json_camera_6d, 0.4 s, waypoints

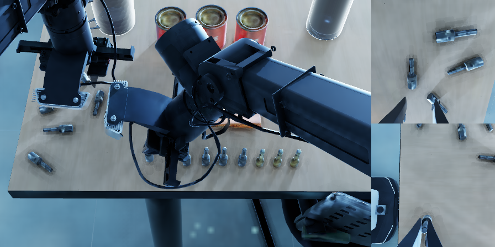R -52 34 727, -52 41 75, 7 -85 52, 5. L -163 -71 795, 0 51 86, -99 -10 6, 28. Camera 698, 0 -52 -86
{"right": {"position": [-0.052, 0.034, 0.727], "rotation": [-0.853, -0.322, -0.411, 0.074, -0.854, 0.516], "gripper": 0.005}, "left": {"position": [-0.163, -0.071, 0.795], "rotation": [-0.116, 0.853, -0.509, -0.993, -0.097, 0.063], "gripper": 0.028}}

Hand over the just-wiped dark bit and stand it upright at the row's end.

{"right": {"position": [-0.052, 0.034, 0.732], "rotation": [-0.856, -0.321, -0.405, 0.076, -0.854, 0.515], "gripper": 0.000}, "left": {"position": [-0.163, -0.069, 0.795], "rotation": [-0.116, 0.849, -0.515, -0.993, -0.100, 0.060], "gripper": 0.028}}
